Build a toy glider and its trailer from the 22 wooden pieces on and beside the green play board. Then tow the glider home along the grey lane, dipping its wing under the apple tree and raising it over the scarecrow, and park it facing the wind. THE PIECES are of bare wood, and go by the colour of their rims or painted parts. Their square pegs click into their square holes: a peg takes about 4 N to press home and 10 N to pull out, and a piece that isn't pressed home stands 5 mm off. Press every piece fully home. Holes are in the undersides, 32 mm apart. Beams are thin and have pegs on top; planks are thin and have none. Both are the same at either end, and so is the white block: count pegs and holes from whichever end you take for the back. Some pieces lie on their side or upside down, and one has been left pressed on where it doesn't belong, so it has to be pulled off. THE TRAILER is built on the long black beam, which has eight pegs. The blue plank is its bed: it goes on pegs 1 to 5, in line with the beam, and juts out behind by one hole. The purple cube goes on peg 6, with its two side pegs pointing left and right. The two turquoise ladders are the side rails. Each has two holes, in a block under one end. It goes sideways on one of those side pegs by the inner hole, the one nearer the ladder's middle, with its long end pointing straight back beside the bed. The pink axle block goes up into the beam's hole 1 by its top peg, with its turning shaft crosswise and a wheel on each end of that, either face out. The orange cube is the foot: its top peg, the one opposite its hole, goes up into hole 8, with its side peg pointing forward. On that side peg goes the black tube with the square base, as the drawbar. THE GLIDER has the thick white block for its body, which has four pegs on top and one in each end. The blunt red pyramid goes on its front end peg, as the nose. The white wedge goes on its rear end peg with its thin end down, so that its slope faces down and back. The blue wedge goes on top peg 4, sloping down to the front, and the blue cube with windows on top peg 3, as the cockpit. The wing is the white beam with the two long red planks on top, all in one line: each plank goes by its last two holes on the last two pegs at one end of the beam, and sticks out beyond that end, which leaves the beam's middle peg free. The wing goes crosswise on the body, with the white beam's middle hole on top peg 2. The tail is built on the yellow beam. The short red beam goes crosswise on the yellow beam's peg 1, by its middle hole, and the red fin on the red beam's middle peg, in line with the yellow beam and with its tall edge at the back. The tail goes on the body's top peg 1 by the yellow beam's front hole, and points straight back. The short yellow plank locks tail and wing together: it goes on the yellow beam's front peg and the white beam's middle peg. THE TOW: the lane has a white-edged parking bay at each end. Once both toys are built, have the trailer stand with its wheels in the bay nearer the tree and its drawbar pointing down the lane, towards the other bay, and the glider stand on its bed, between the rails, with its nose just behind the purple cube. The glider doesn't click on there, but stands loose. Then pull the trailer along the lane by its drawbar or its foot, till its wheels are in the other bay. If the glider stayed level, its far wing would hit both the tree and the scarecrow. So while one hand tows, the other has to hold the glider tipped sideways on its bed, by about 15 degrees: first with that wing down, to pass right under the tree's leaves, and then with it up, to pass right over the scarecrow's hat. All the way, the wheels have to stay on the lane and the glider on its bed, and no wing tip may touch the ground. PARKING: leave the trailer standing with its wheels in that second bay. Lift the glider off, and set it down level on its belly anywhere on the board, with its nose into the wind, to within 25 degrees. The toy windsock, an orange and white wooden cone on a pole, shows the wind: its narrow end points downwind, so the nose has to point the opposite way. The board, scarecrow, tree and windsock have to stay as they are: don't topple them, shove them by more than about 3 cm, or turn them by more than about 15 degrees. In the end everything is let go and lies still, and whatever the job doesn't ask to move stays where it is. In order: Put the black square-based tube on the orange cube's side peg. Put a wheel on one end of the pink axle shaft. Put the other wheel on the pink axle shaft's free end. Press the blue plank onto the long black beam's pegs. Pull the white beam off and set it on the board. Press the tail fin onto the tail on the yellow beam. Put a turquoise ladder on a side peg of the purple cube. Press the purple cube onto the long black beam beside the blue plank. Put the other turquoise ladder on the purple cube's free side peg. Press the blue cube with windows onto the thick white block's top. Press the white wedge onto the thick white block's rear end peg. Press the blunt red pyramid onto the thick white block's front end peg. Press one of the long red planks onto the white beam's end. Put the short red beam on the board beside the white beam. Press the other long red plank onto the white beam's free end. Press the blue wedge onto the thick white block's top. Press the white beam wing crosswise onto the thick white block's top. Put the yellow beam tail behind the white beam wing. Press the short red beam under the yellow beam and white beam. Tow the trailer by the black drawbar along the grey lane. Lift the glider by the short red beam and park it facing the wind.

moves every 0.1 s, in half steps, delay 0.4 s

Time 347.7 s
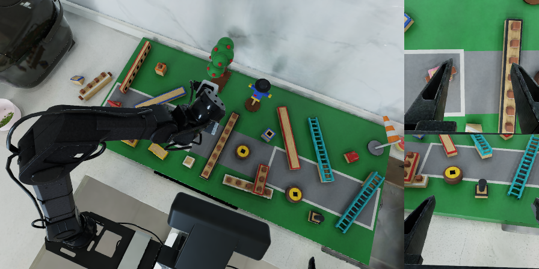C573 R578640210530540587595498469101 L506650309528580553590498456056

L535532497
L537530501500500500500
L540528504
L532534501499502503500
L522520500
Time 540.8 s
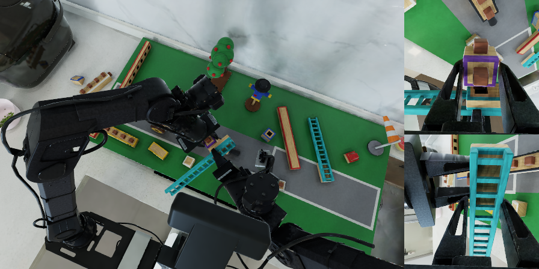C573 R509637277459548578552582477031 L505642287541591493577470557031

R499508498 L503498497
R501506497 L503498497
R501506497 L502498495
R501508497 L502498495
R501506497 L503498497
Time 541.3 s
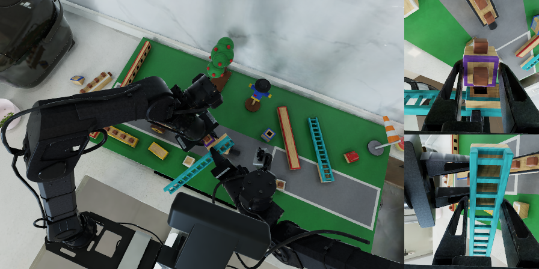C573 R509637277459548578552582477031 L505643287540591493576470557031

R501506497 L502498495
R501506497 L501498497
R500506500
R500504500
R500504500
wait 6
R502498493
R502494489498498501490
R505492485
R508490486
R505492490 L498502505
R504494492 L496502506
R502496495 L496504508
R502494495 L496506506
R503492497 L496506506
R503492497 L495506504
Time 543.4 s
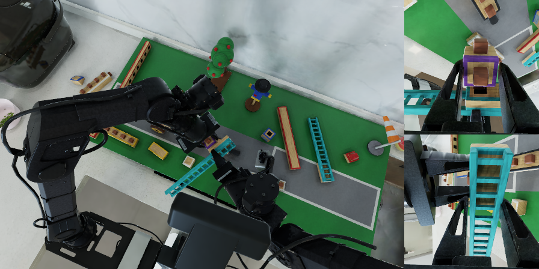C573 R510637276459548577553582477031 L506642286542590492577470557031

R502492499 L495506504
R502492499 L497506503
R501494502 L497504503
R501496502
hold
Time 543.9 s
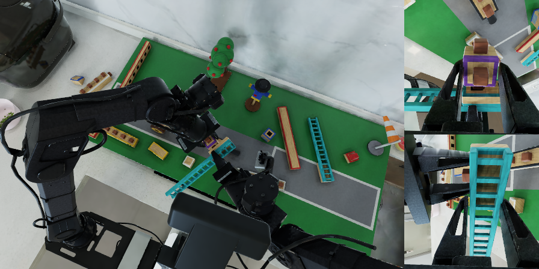C573 R510637275459549577553581476031 L506642286542590492576469557031

hold
R501504504504502500490
R503508507506504500490
R500510504
R495514504
R494508507
R496508506
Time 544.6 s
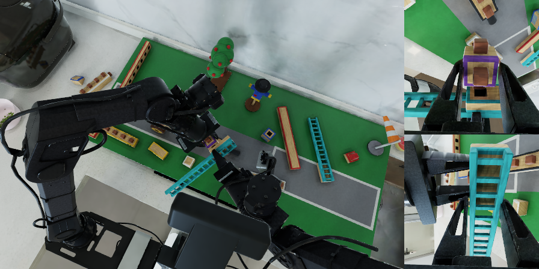C573 R510635276459545579551583478031 L506642286542590493576469557031

R498506505
R497506503
R499506503
R499504503
R499504503
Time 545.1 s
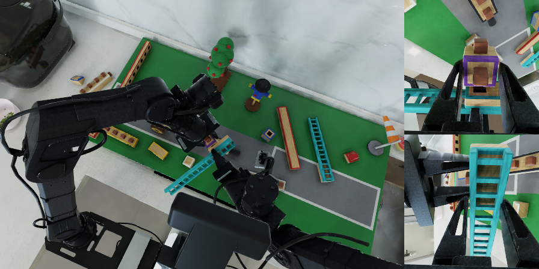C573 R509637277459546579551583478031 L506642287542591493576469557031

R499504503
R498504501
hold
hold
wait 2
R505496492
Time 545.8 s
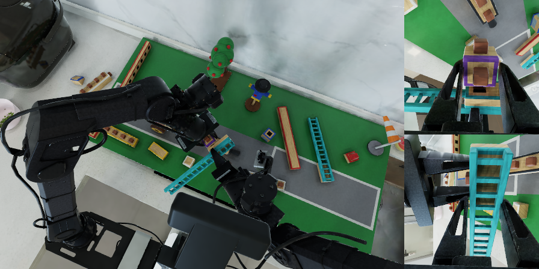C573 R509638277460547579552583478031 L505642287541591493576470557031

R511492483
R509492484
R508492488
R508496493501502504490
R503498497
R499498503
R496498506
R494500507
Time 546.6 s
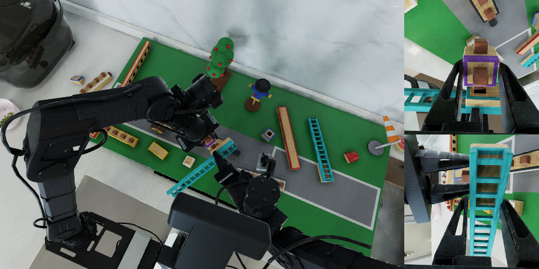C573 R511638275460547579552582477031 L505642287542591492576470557031

R494500507
R496500508
R496500508
R496500508501500502490
R497498503
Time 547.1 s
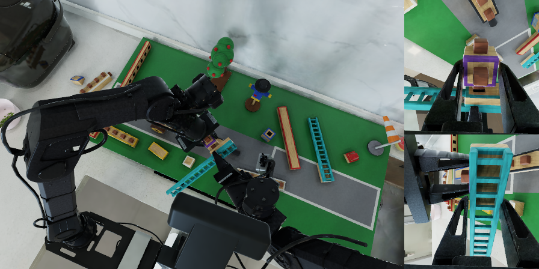C573 R510638276460547579552582477031 L505642287542591493576470557031

R498496501
R498496501
R498496501
R498496501
R498496501
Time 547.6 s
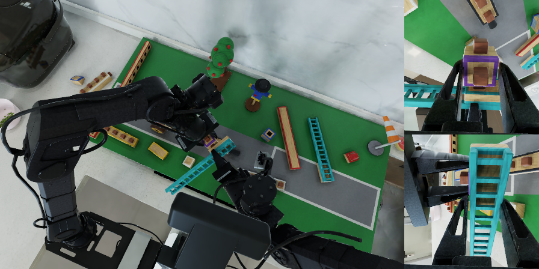C573 R510639277460547579552583477031 L505642287541591494576470557031

R498496501
R498496501
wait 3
R505492492
R509490484
R509492484
R507494489 L499502503
R504494492 L497502503
R501500497 L497502503
R501504504
R500508504
R498510507
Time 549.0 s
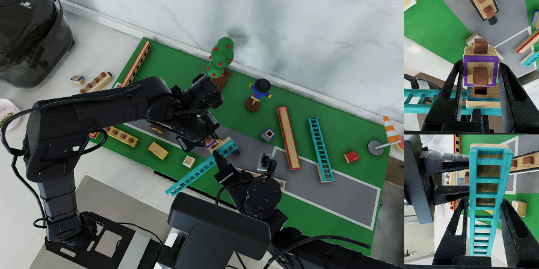C573 R511637275459546579551583478031 L506642286542590492576469557031

R498512505
R497510503
R499510503
R500510504
R501508502
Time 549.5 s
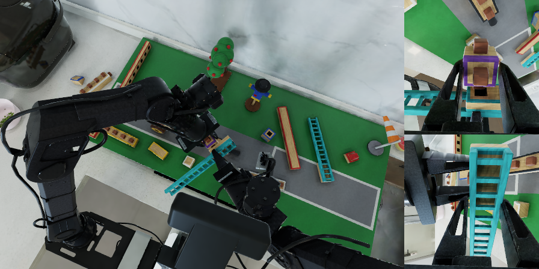C573 R509637276459545579551583478031 L506642286542591493576470557031

R502508499
R502506499
R502506499
R502506499
R502506499
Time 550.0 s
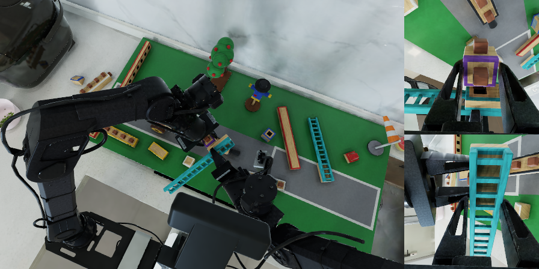C573 R509637277459545579551583478031 L505642287541591493576470557031

R502506499
R502506499
R502506499
R502504499
R502504499
R501504497
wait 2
R505498490
R510494481
R509490484
R507490491
R507490495 L498502505
R503492497
R500490504
R495488510
R493490511
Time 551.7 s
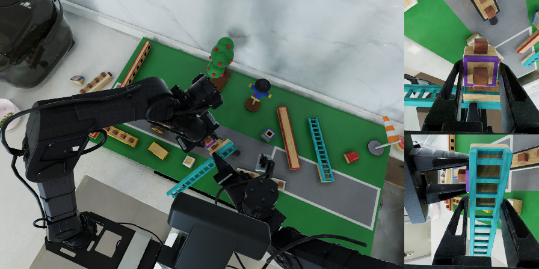C573 R511640274460548578552582476031 L505642286542591492576470557031

R493492509
R495492508
R495490508
R493490509
R494490507
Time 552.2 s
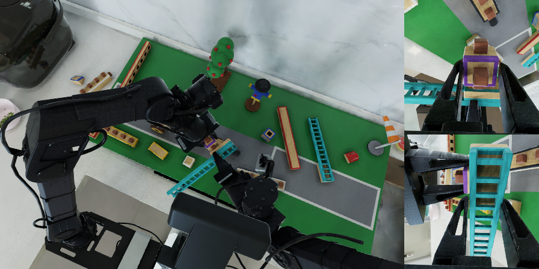C573 R510640275461548578552582476031 L505642286541591493576470557031

R495490504 L503498497
R497488503 L504498494
R497490503 L502500495
R497490503 L503498497
R497488503 L503500497
